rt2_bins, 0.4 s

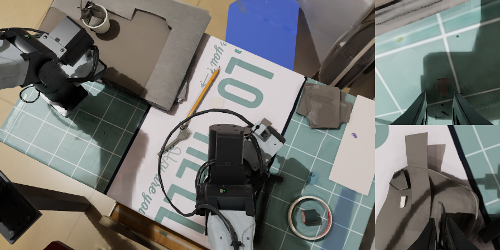R 414 -22 29, 56 0 -83, 2 -100 1, 11. L 244 333 13, -2 0 -100, 2 -100 0, 25. Camera 239 -16 826, 17 16 -97, 69 -73 0

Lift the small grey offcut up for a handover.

0 128 128 128 128 128 127 210 127 128 128 129 128 127 212
